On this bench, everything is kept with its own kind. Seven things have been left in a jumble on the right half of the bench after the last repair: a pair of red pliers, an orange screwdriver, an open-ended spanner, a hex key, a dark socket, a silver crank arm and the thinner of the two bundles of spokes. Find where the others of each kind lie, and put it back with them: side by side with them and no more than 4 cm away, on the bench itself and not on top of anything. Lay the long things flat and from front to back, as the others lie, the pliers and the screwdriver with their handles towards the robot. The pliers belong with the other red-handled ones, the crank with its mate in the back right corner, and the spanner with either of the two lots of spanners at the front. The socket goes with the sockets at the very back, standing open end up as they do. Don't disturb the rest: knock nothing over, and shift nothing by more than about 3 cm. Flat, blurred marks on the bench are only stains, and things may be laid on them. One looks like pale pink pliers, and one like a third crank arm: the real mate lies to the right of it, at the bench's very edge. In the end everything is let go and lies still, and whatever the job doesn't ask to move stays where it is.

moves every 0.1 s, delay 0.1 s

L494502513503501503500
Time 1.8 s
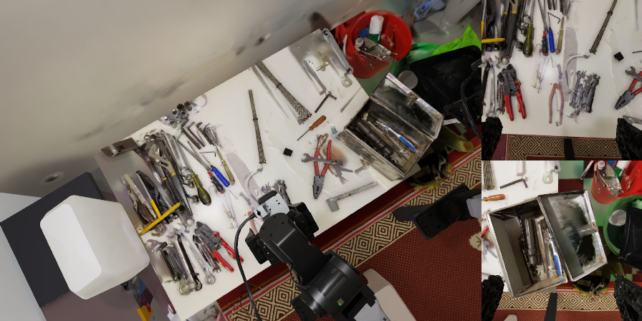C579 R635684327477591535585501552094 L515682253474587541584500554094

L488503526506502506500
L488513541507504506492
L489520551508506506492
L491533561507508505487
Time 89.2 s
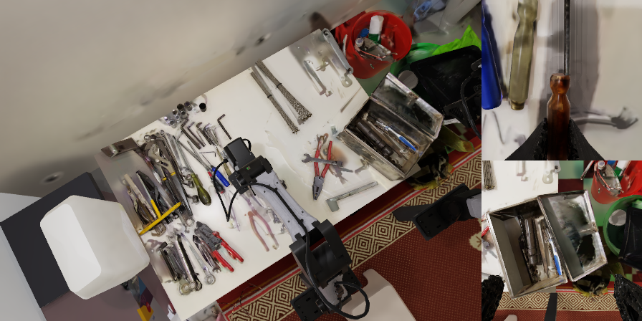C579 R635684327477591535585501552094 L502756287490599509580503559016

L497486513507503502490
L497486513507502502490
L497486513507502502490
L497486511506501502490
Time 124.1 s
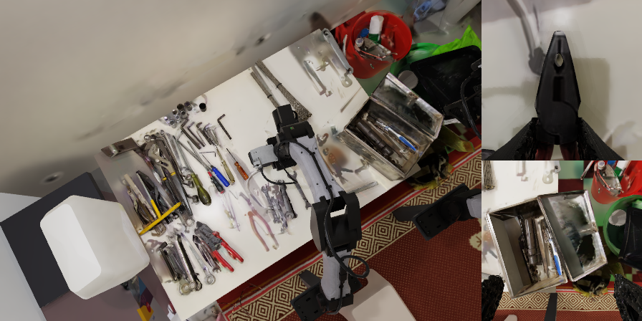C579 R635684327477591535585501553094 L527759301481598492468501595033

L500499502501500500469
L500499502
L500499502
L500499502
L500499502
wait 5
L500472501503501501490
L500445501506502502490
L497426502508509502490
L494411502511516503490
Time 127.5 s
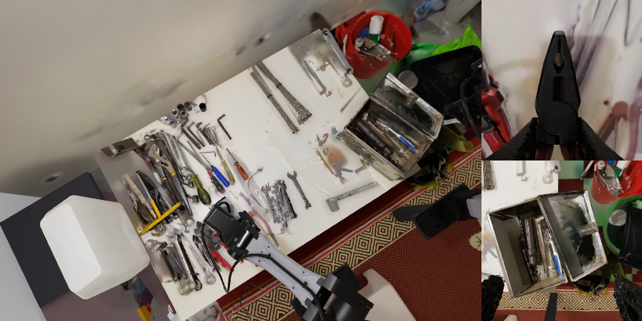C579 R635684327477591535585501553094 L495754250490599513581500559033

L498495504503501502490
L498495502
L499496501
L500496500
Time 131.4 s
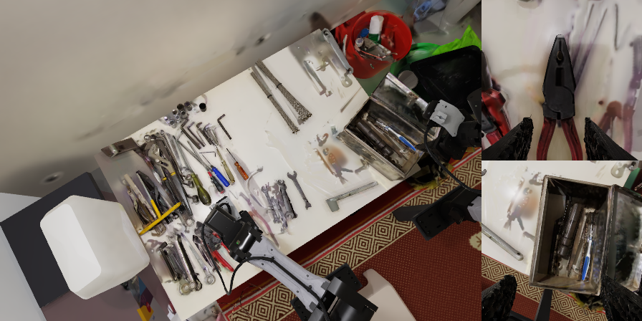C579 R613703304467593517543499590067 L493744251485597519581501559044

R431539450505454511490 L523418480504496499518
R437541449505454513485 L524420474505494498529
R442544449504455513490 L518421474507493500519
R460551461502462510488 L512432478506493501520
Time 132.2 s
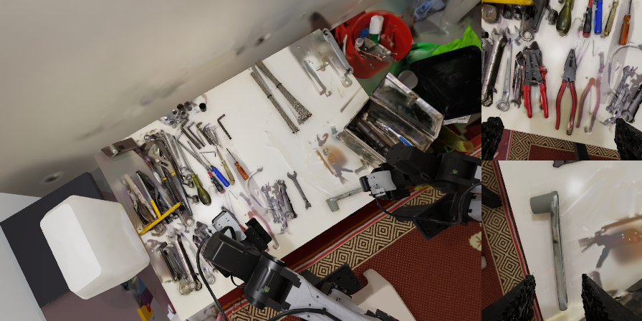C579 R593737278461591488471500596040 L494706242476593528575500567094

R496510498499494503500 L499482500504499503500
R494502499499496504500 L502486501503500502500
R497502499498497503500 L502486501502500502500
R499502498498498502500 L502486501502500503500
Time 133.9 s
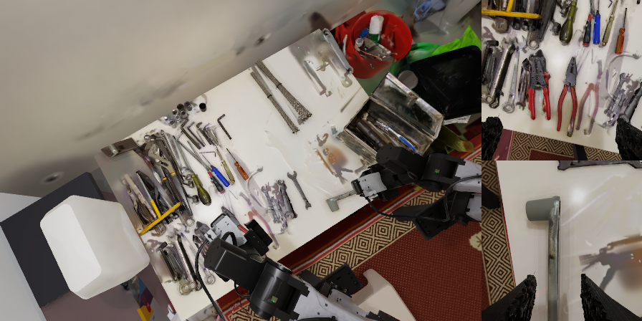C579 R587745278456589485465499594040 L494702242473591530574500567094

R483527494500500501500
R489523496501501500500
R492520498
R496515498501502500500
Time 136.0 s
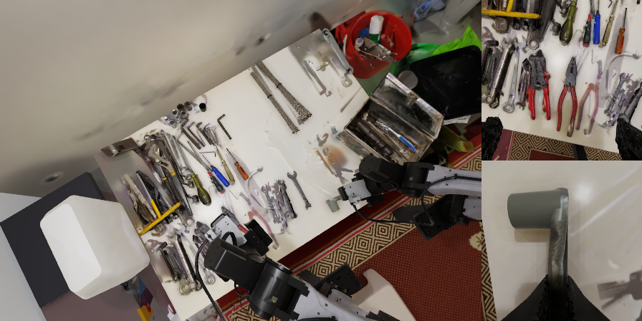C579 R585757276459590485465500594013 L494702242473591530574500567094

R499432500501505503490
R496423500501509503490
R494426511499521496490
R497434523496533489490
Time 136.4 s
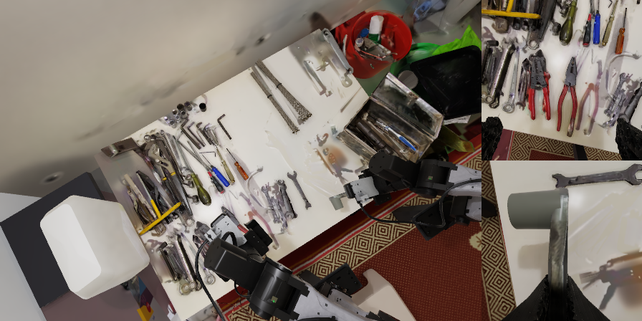C579 R582737276454588490472497596013 L494702242473591530574500567094

R486452548496544488490
R477472566497550489490
R474492578497554489490
R473496583499557492490
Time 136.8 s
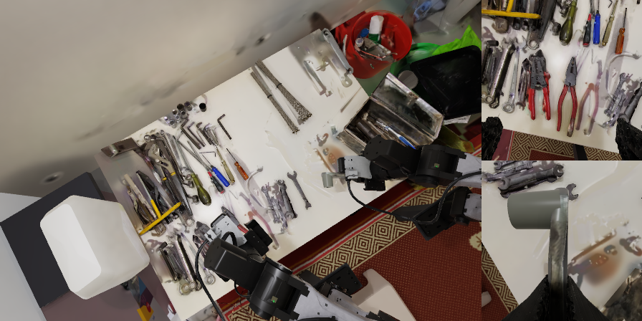C579 R573726293463593505515501599013 L494702242473591530574500567094

R471490581502555497490
R469485580504553501490
R468484579505548503490
R468486580505543503490
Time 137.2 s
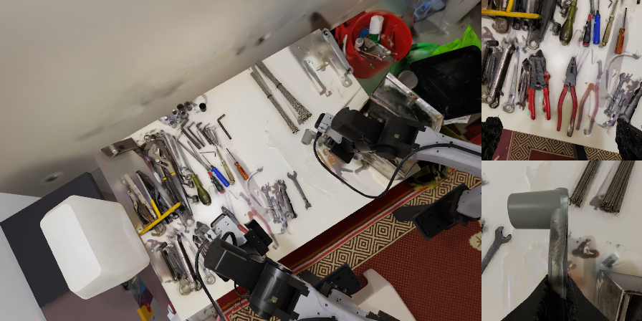C579 R560725316472593523561499579013 L494702242473591530574500567094

R459478591508533512490
R451469602513524521490
R482473602513515517490
R513479599511509511490
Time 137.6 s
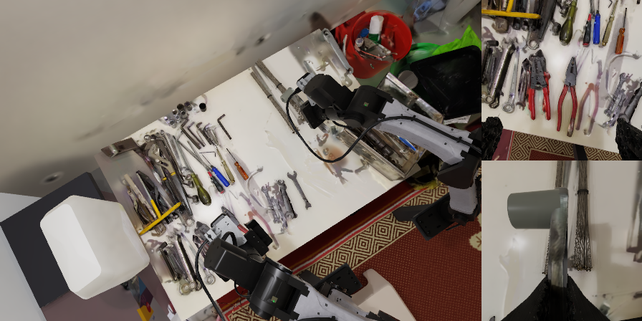C579 R545722343468587537580504560013 L494702242473591530574500567094

R541487592509505505490
R550490587508502503490
R547501581507500503490
R539512577507499503490
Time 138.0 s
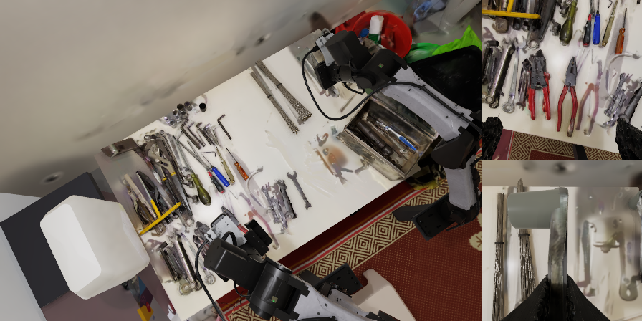C579 R564722371473585544586502550013 L494701242473591531574500567094

R523527562505497502490
R512535549504496502490
R507544523498496498490
R508550504494496495490
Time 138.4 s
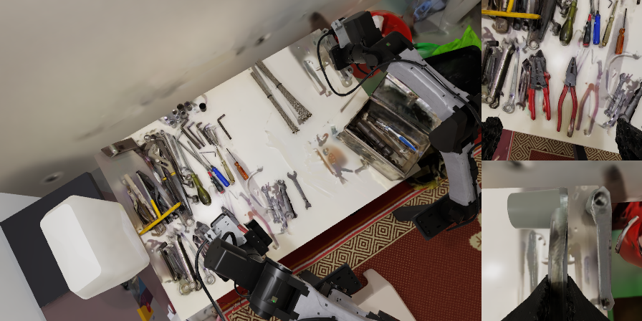C579 R575739386478588542588500548013 L494701242473591531574500567094

R503533498495496497490
R501517500498496499490
R497503504501497502490
R496496505502497502490
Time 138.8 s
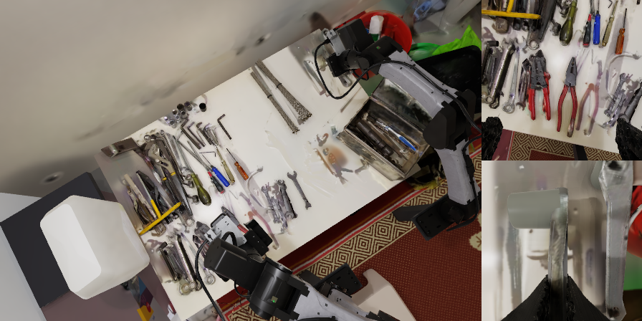C579 R577748384481591536587498549013 L494701242473591531574500567094

R496496505502497502490
R496495506502497503490
R496495506502498503490
R496495505502498502490
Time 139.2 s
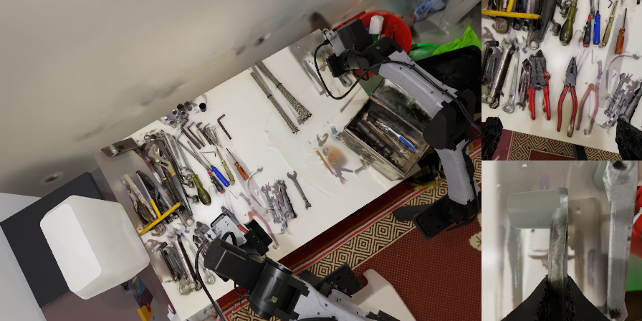C579 R576748384480591536586499551013 L494701242473591531574500567094

R498496505
R499496504
R499496504
R500497503
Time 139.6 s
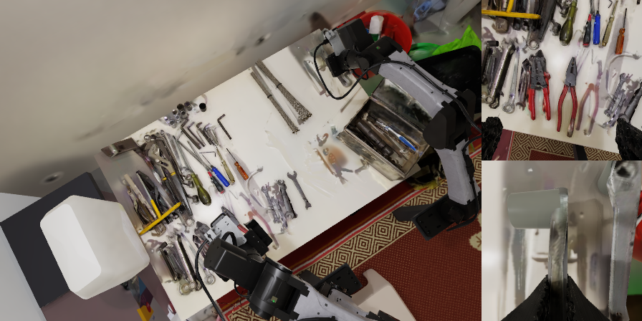C579 R575747384478591536585499552013 L494702242473591531574500567094

R501499502
R501501501
R502501501
R502501501
hold
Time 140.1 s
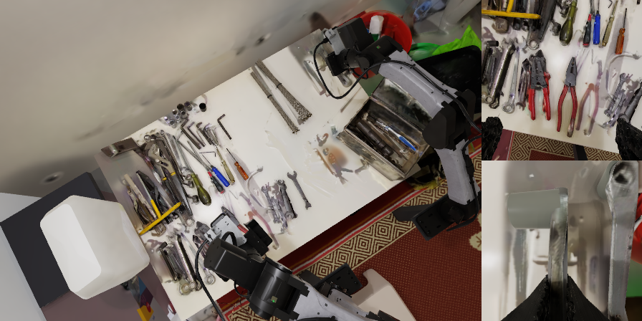C579 R575747385478590537585499552013 L494702242473591530574500567094

hold
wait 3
R498507504501500501490
R497514509502500502490
R498522510
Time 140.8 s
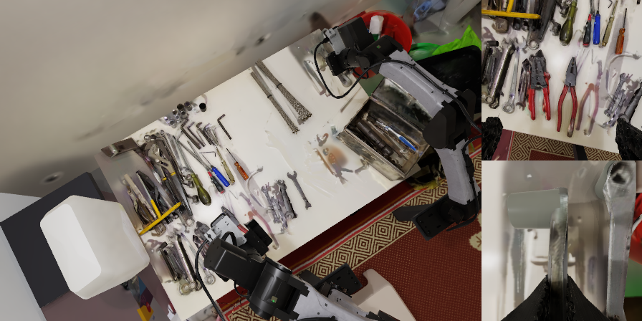C579 R575747386478590538586500552013 L494702242473591530574500567094

R501529509500500500490
R503529505
R504528502498500498490
R502519500
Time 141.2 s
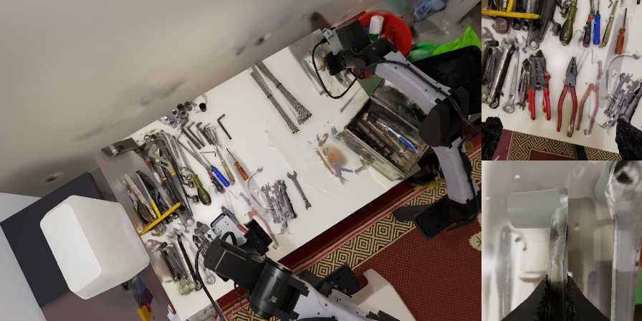C579 R575755389478590538586500551013 L494702242473591530574500567094

R501512498
R501506498
R501504498
R501505498
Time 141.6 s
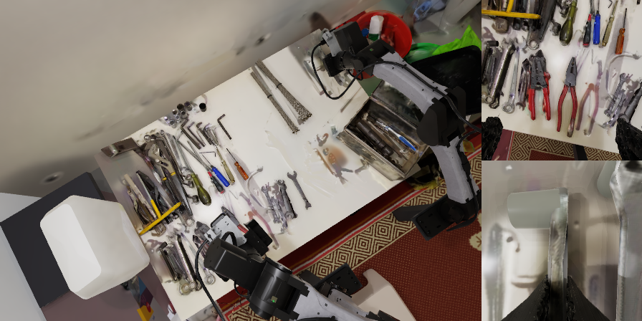C579 R575756389478590538586500551013 L494702242473591531574500567094

R501505497
R502505497
R502504497
R502503497
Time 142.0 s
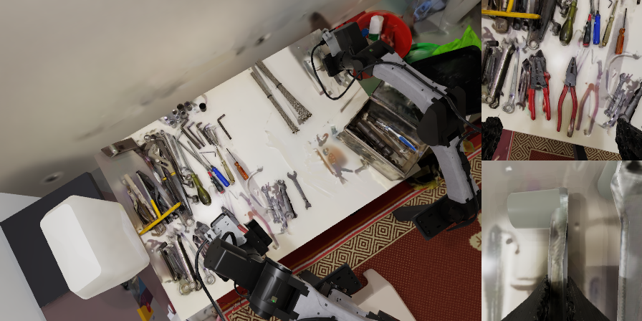C579 R575757389478589539586499551013 L494702242473591531574500567094

R502503496
R502503496
R502503496
R502503496
R502503496498500499514
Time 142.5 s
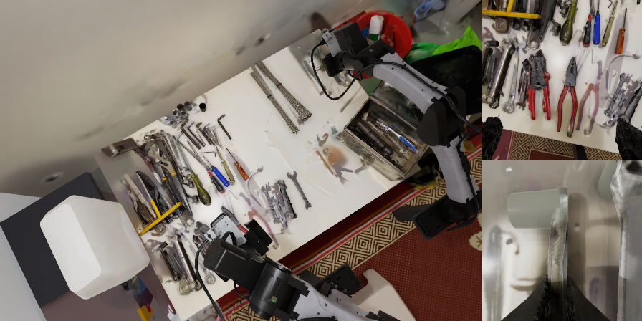C579 R575757389477589539586500551013 L494702242473591531574500567094

R502503496498500499510
R502502497498500499508
R501500497
R502467495500499500500
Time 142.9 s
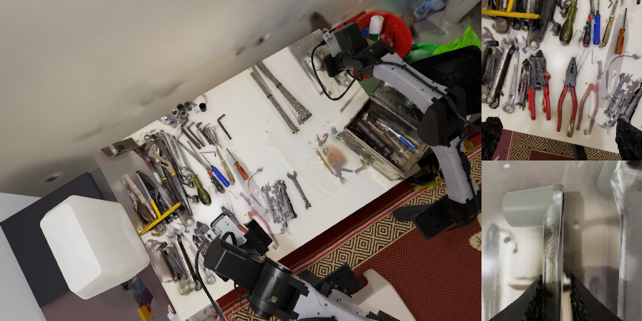C579 R575757389478590539586499551023 L494702242473591531574500567094

R503434493502499501500
R504422492501499501500
R502413495503500503500
R504403493507500506508
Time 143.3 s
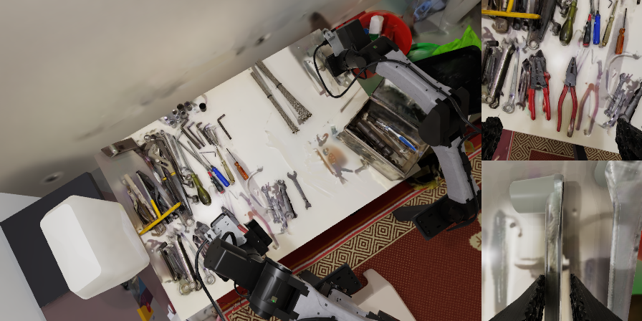C579 R576747387480591536586499552023 L494702242473591531574500567094

R509403485508500506508
R524412465504499503528
R535422449500499500524
R539433443499499499532
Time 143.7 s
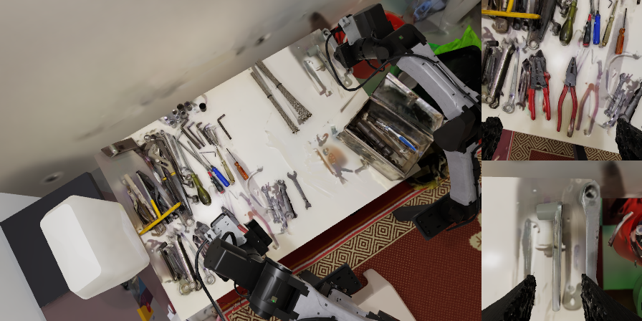C579 R583725378478590537585499552053 L494702242473591531574500567094

R536439447500499500520
R527450460502500502524
R520460470502500502514
R511476484502500502515
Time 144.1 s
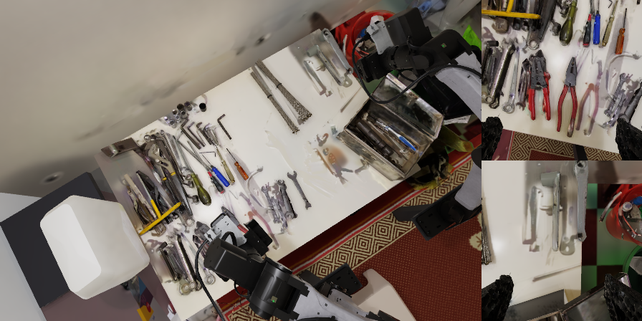C579 R593710363479591536585499553085 L494702242473591531574500567094

R505489492501500502508
R502493497501500502505
R500489499503500502500
R499484502504500503500
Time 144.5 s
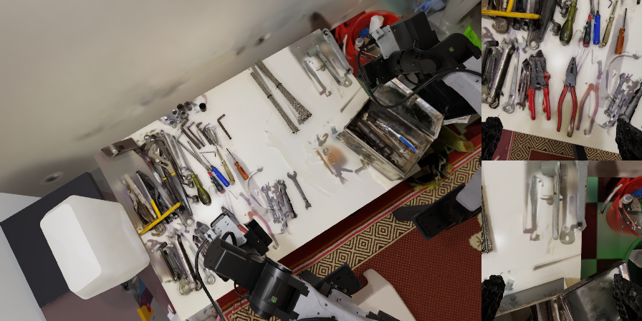C579 R594712361480592534585499553092 L494702242473591531574500567094

R499484502504500503500
R499483502504500503500
R499483502504500503500
R499484502504500503500
R499484502504500503500
R499487502504500503500
R499491503503500502500
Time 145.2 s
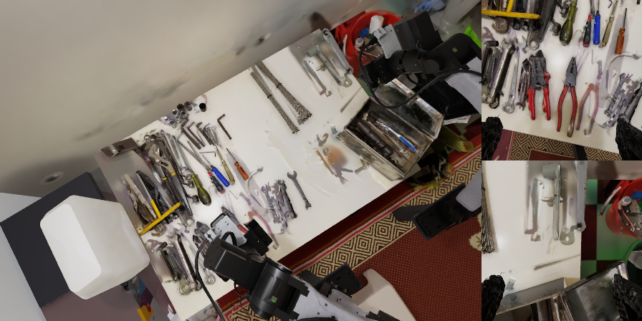C579 R594709361479591536585499553092 L494702242473591531574500567094

R498496503
R498500504
R498500504
R498500503
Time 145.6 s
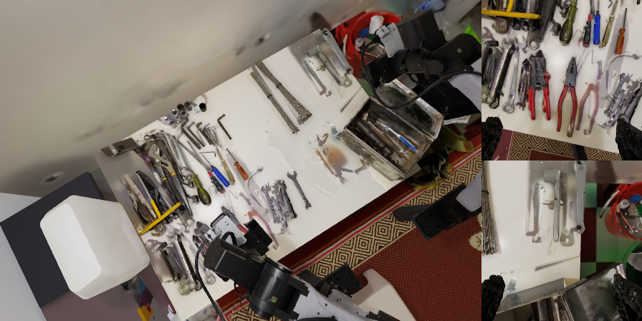C579 R594707361478590537585499553092 L494702242473591531574500567094

R499501503
R499501502
R500502501
R500502501
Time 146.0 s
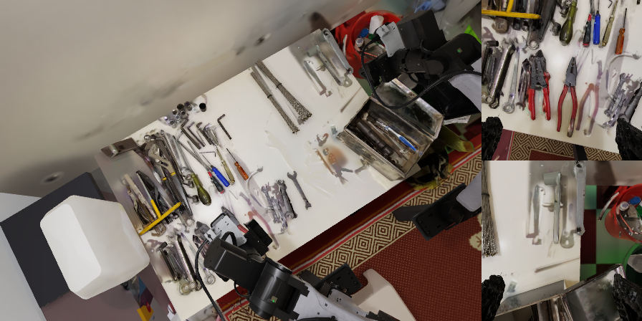C579 R594707361477590537585499553092 L494702242473591531574500567094

R500502501
R500502500
R500502500
R500502500
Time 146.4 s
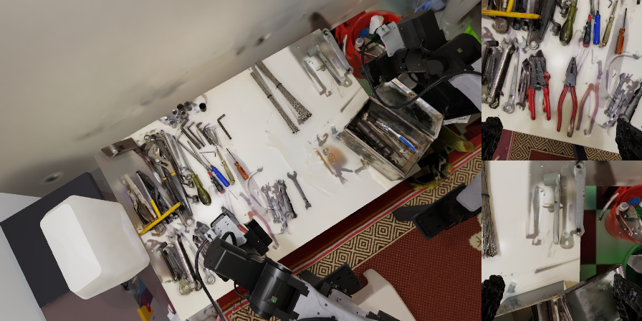C579 R594707361477590538585499553092 L494702242473591531574500567094

R500502500
R500502500
hold
R500502500
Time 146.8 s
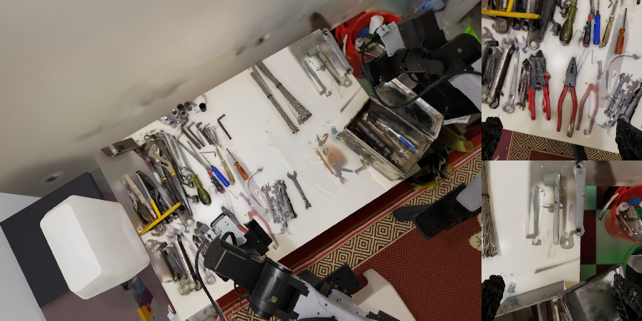C579 R594707361477590538585499553092 L494702242473591531574500567094

R500502500
R500502500
R500502500
R500502500
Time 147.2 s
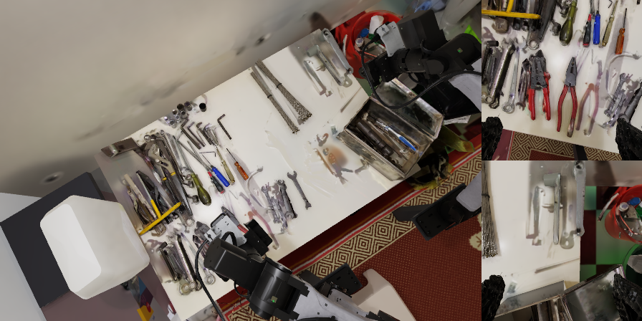C579 R594707361477590538585499553092 L494702242473591531574500567094

R500502500
R500502500
R500503500
R500503500
R500503500
done
